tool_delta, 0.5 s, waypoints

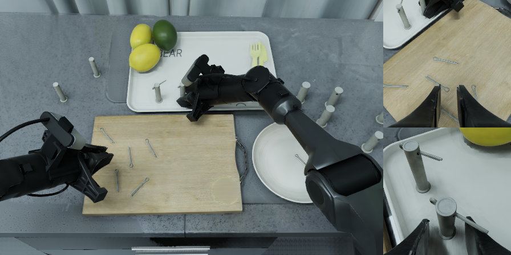R -19 684 494, -71 63 33, 42 0 91, 31. L -162 566 277, 53 67 52, 70 0 -72, 12. Camera 705, 0 86 51, 100 1 0

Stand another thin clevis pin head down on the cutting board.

R488491371493499505501 L521368517515492486518
